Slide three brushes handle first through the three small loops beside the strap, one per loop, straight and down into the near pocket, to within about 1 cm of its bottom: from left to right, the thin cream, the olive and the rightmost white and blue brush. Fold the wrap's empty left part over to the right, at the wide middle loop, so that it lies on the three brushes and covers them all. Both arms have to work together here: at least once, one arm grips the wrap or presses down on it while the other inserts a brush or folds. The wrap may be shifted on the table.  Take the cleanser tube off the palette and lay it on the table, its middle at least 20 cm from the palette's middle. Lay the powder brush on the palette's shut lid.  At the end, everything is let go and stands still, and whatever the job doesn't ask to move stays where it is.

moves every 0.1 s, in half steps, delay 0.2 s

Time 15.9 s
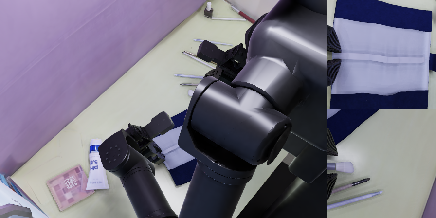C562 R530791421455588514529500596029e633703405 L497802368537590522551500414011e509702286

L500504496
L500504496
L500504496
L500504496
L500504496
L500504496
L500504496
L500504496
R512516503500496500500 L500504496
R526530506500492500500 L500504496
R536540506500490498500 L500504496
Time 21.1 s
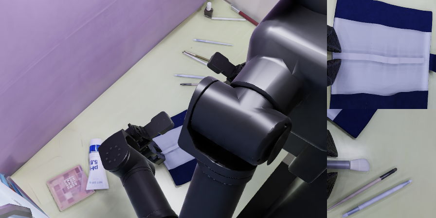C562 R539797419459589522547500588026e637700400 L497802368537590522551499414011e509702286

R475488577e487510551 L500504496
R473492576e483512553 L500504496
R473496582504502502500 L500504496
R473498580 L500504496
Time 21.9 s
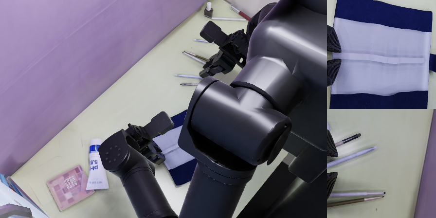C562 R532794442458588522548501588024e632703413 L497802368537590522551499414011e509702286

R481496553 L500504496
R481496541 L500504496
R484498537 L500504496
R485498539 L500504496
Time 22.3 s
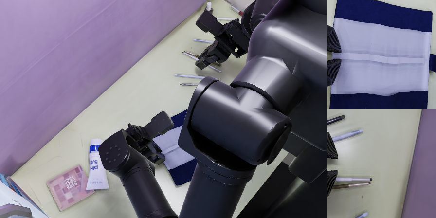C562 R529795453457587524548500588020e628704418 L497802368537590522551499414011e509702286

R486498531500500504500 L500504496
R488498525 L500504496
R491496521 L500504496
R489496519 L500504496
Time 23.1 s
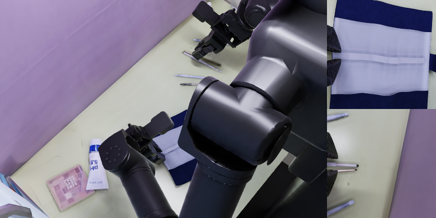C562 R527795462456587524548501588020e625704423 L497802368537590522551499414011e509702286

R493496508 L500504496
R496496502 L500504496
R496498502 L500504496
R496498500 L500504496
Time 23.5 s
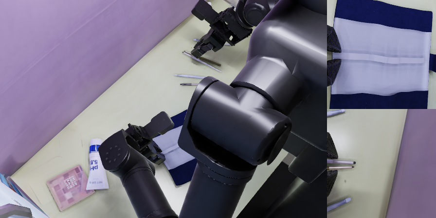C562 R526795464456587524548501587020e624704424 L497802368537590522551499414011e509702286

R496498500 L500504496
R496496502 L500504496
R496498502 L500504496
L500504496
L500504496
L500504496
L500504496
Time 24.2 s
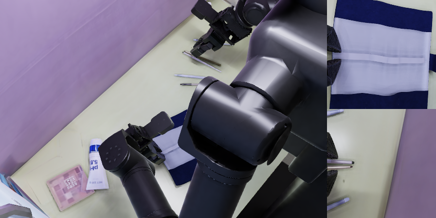C562 R526795464456587524548501587020e624704424 L497802368537590522551499414011e509702286

R496510500500498500494 L500504496
R492520501502498500494 L500504496
R492520501500496500495 L500504496
R494512498 L500504496
R496508502 L500504496
R496512502 L500504496
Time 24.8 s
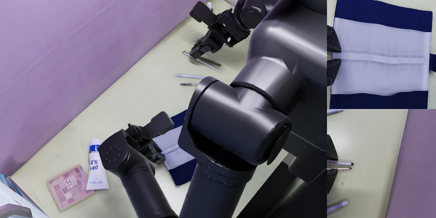C562 R524798464455586523547501588014e623704425 L497802368537590522551499414011e509702286

R494514500500498500500 L500504496
R492514499 L500504496
R492512499500496500500 L500504496
R494508498 L500504496
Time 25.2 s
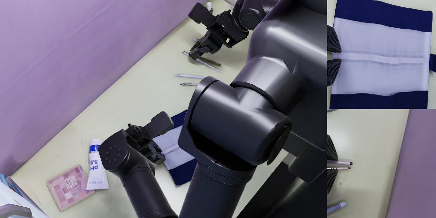C562 R524800465455586523546500589014e621704426 L497802368537590522551499414011e509702286

R500504498 L500504496
R504504498 L500504496
R504504498 L500504496
R504502498 L500504496
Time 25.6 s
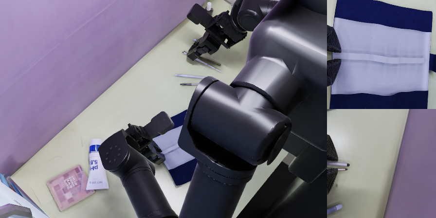C562 R522801465454586522545500589014e620704426 L497802368537590522551499414011e509702286

R504502498 L500504496
R504502498 L500504496
R502502498 L500504496
L500504496
L500504496
L500504496
L500504496
R502498498 L500504496
R500496496 L500504496
R498496496 L500504496
R496498494 L500504496
R496498496 L500504496
R494498498 L500504496
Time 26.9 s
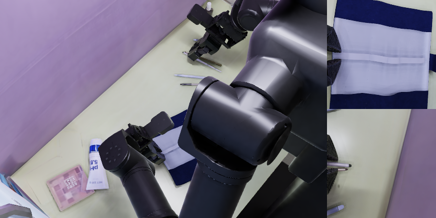C562 R523801464455587522545500590014e620704426 L497802368537590522551499414011e509702286

R494498498 L500504496
R494496498 L500504496
R494496498 L500504496
R496498498 L500504496
R496498500 L500504496
L500504496
L500504496
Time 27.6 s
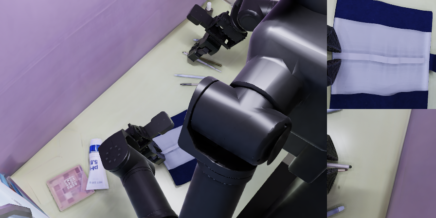C562 R523801464455587522545500589014e620705425 L497802368537590522551499414011e509702286

R498496498500504500500 L500504496
R498496498500508500500 L500504496
R500500496 L500504496
R502504498 L500504496
R502506500 L500504496
R502508502 L500504496
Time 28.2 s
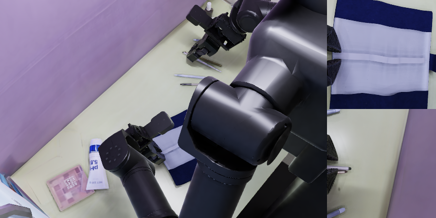C562 R522800463456586523548500588014e620705424 L497802368537590522551499414011e509702286

R500508502 L500504496
R500500500 L500504496
R500500500 L500504496
L500504496
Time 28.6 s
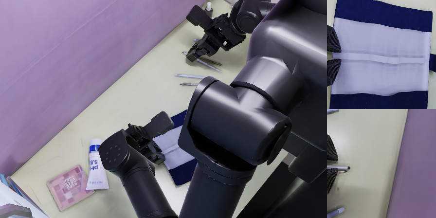C562 R522801463455586524548500588014e620705424 L497802368537590522551499414011e509702286

L500504496
L500504496
L500504496
L500504496
L500504496
R514494495500506500500 L500504496
R527488488500510500500 L500504496
R540492476500506502500 L500504496
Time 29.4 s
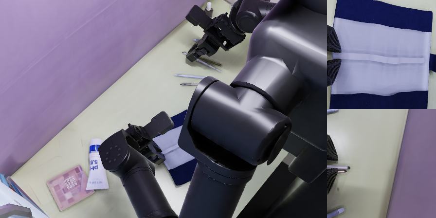C562 R523800463456586525549500587014e621705423 L497802368537590522551499414011e509702286

R544500475 L500504496
R543504481 L500504496
R527502492 L500504496
R518500493 L500504496
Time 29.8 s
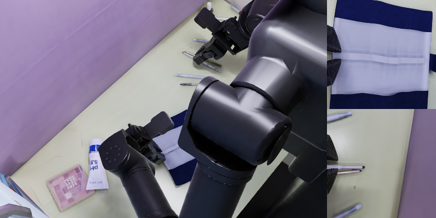C562 R530800459456586525551501586014e627704419 L497802368537590522551499414011e509702286

R518498493 L500504496
R520500493 L500504496
R518500495 L500504496
R516498495 L500504496
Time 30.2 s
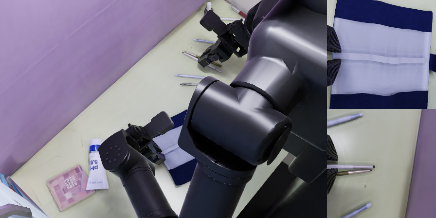C562 R533800457456586525551501586014e630703418 L497802368537590522551499414011e509702286

R516498497 L500504496
R516500497 L500504496
R512500497 L500504496
R506498498 L500504496
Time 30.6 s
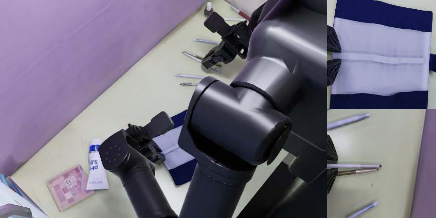C562 R536800456456586525551501586014e633702417 L497802368537590522551499414011e509702286

R502498502 L500504496
R502498504 L500504496
R502498504 L500504496
R502498504 L500504496
L500504496
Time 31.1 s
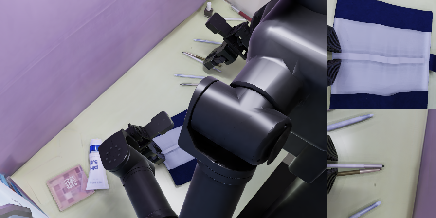C562 R537800455456586525551501586014e633701417 L497802368537590522551499414011e509702286

L500504496
L500504496
L500504496
R498502500 L500504496
R498506498 L500504496
R498508498 L500504496
R496506498 L500504496
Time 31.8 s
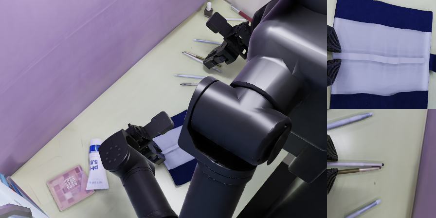C562 R537800456456586526551500586014e634701417 L497802368537590522551499414011e509702286

R498508496 L500504496
R500500500 L500504496
R500500500 L500504496
L500504496
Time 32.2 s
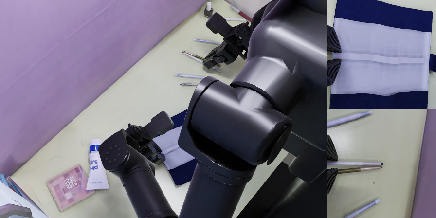C562 R537800456456586526551500586014e633701417 L497802368537590522551499414011e509702286

L500504496
L500504496
L500504496
L500504496
L500504496
L500504496
R504498496 L500504496
R507496492 L500504496
R511496489 L500504496
R513498491 L500504496
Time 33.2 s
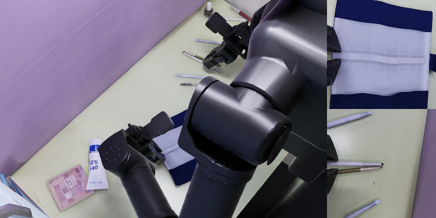C562 R537800455456586526551501586014e634701417 L497802368537590522551499414011e509702286

R512500493 L500504496
R512500493 L500504496
R512498493 L500504496
R512498493 L500504496
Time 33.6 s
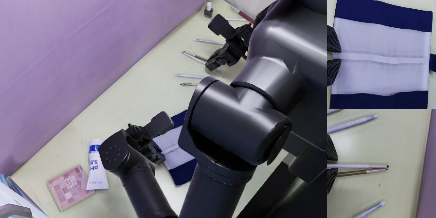C562 R539800453456586525551501586014e635700416 L497802368537590522551499414011e509702286

R508502497 L500504496
R504506498 L500504496
R502506498 L500504496
R498506494 L500504496
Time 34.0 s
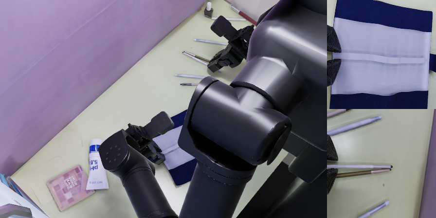C562 R541801453456586526551500586014e637700415 L497802368537590522551499414011e509702286

R494504494 L500504496
R494504494 L500504496
R492502495 L500504496
R492502495 L500504496
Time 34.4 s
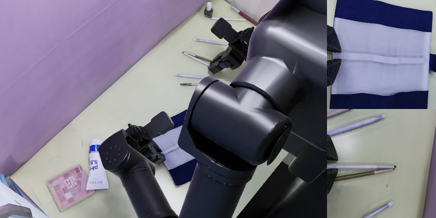C562 R541802452457586526551500586014e636700414 L497802368537590522551499414011e509702286

R494504496 L500504496
R496506496 L500504496
R500500500 L500504496
R500500500 L500504496
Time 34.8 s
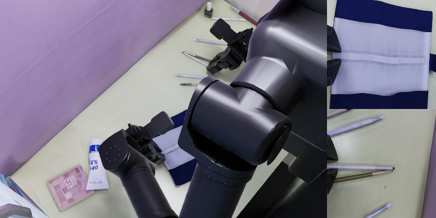C562 R540802452456586526552500586014e636700414 L497802368537590522551499414011e509702286

L500504496
R500498500 L500504496
L500504496
L500504496
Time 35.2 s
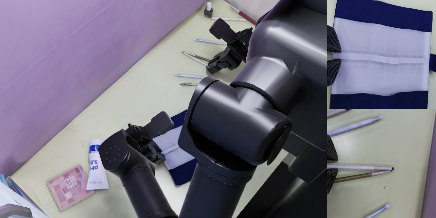C562 R540802452456586526551501586014e636701414 L497802368537590522551499414011e509702286

L500504496
L500504496
R500498500500500500487 L500504496
R500496500500500500487 L500504496
R500498500500500500493 L500504496
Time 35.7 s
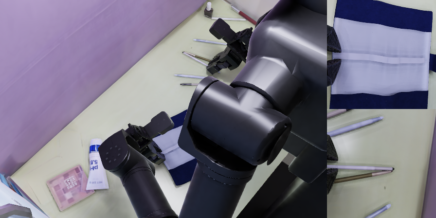C562 R540802452456586526551501586008e636701414 L497802368537590522551499414011e509702286

L500504496
R500500496500488498500 L500504496
R498498494500474498500 L500504496
R496496500502482500514 L500504496
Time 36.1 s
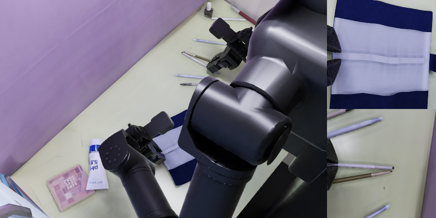C562 R540802451456586524549501587005e636700416 L497802368537590522551499414011e509702286

R498498504502494500508 L500504496
R496500498500498502505 L500504496
R496498500 L500504496
L500504496
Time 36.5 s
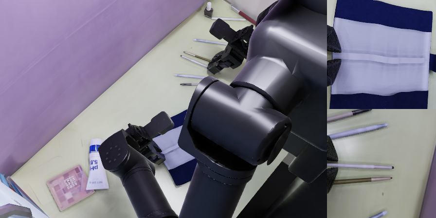C562 R539802451454586521542500591012e637699419 L497802368537590522551499414011e509702286

L500504496
R477500509 L500504496
R457498517 L500504496
R442494524 L500504496
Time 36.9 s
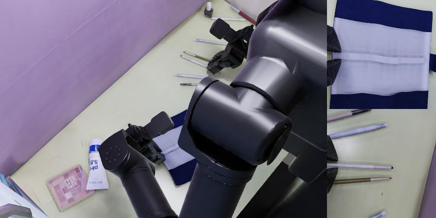C562 R539802451454586521541500591012e635700420 L497802368537590522551499414011e509702286

R440494524 L500504496
R461496516 L500504496
R465496514 L500504496
R467498512 L500504496
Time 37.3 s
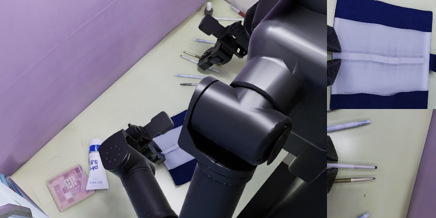C562 R530801456454586521541500591012e628703422 L497802368537590522551499414011e509702286

R461496514 L500504496
R473496508 L500504496
R480498505 L500504496
R482498505 L500504496
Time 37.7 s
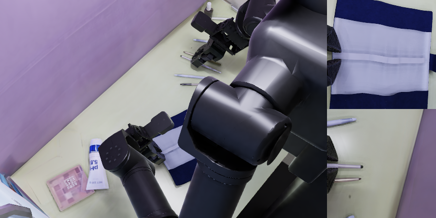C562 R524801458454586521541500591012e624704424 L497802368537590522551499414011e509702286

R480498507 L500504496
R480498507 L500504496
R482498505 L500504496
R482498505 L500504496
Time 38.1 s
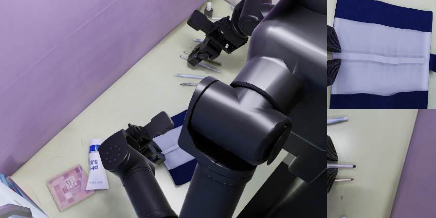C562 R522802459454586521541500591012e621705425 L497802368537590522551499414011e509702286

R484498505 L500504496
R490498503 L500504496
R494498500 L500504496
L500504496
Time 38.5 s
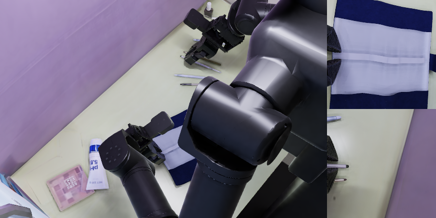C562 R519801461454586521541500591012e619705425 L497802368537590522551499414011e509702286

L500504496
L500504496
L500504496
L500504496
L500504496
L500504496
R500502500 L500504496
R502506500 L500504496
R502504502500500500489 L500504496
R500502500500500500489 L500504496
R500500500500500500494 L500504496
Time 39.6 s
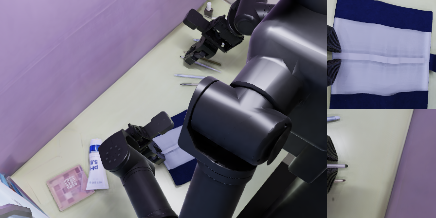C562 R519802460454586521541500591007e619705425 L497802368537590522551499414011e509702286

L500504496
L500504496
L500504496
R500472502 L500504496
R500444500 L500504496
R500430506 L500504496
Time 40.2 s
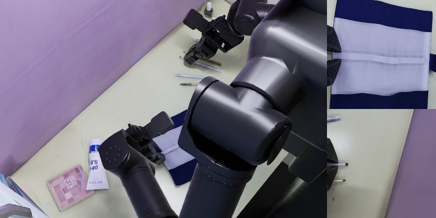C562 R519800459454586520541501591006e619705425 L497802368537590522551499414011e509702286

R504434504 L500504496
R504460504 L500504496
R502488504 L500504496
R506502502 L500504496
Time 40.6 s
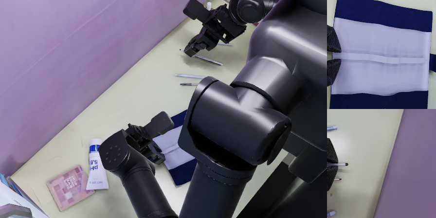C562 R518788460453586520541501591006e621704426 L497802368537590522551499414011e509702286

R506502502 L500504496
R506502502 L500504496
R504502500 L500504496
L500504496
L500504496
L500504496
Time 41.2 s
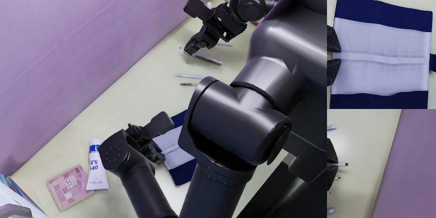C562 R519788460454586521541500591005e621704426 L497802368537590522551499414011e509702286

R496500498e498502498 L500504496
R479498489502502504496e494502498 L500504496
R454492475503504512496e490504495 L500504496
R435488458503506516496e484506493 L500504496
R427486447501508518496e480508493 L500504496
R420482439499512520496e476508492 L500504496
R426482435499516520496e475508490 L500504496
